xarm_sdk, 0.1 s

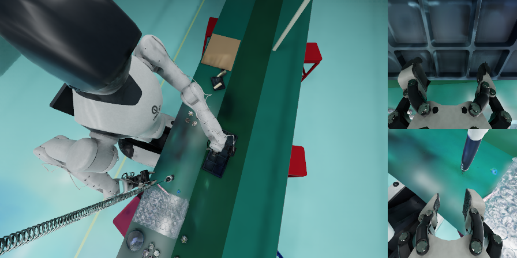R 134 -297 103, 65 49 -58, 60 -80 0, 45. L 475 27 23, 14 -1 -99, -10 -99 0, 95. Camera 361 -156 1010, -10 27 -96, 94 34 -1
right.set_servo_cartesian([133.8, -296.7, 103.0, -179.9, -54.3, 37.0])
right.set_gripper_position(318)
left.set_servo_cartesian([475.1, 26.5, 23.0, -179.9, -8.2, -5.8])
left.set_gripper_position(674)

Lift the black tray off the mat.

right.set_servo_cartesian([133.8, -296.7, 103.1, -179.9, -54.3, 37.0])
right.set_gripper_position(312)
left.set_servo_cartesian([473.7, 26.2, 14.3, -180.0, -8.1, -5.8])
left.set_gripper_position(682)
